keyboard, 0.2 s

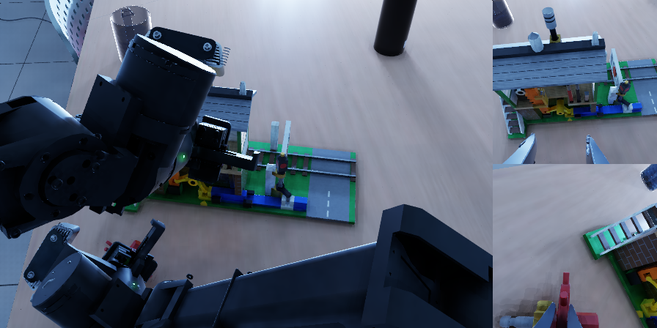R -168 547 364, -29 48 82, 57 -60 56, 7. L -64 357 395, 12 55 82, 97 12 -23, 33. Camera 601, 0 72 70, 100 0 0

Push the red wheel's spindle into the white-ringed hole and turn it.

R> d1 r15 s1 i1 q1 l1 x7
